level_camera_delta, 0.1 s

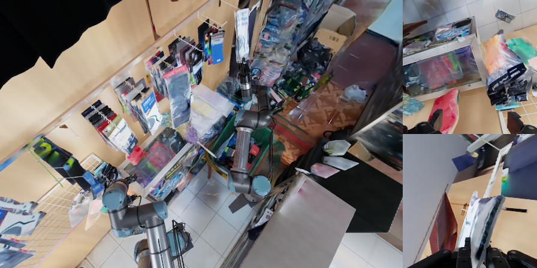R 284 1075 1095, -24 -85 46, -40 52 75, 20. L -401 1075 250, -24 88 42, -86 1 -51, 88. Camera 1501, 0 90 44, 100 0 0

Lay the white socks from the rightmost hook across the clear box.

R502495497501500501480
